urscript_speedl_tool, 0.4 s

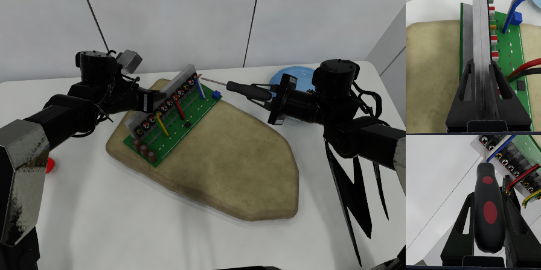R 116 489 378, -75 34 57, -25 64 -72, 26. L -106 538 410, 66 53 52, 74 -35 -58, 16. Camera 646, 0 88 48, 100 0 0

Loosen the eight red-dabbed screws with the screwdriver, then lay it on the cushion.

speedl(in_tool([-0.001, 0.000, 0.007, 0.01, 0.01, 0.88]), a=5) # right
rq_move(255) # right
speedl(in_tool([-0.007, -0.004, 0.003, 0.00, 0.00, 0.00]), a=5) # left
rq_move(255) # left
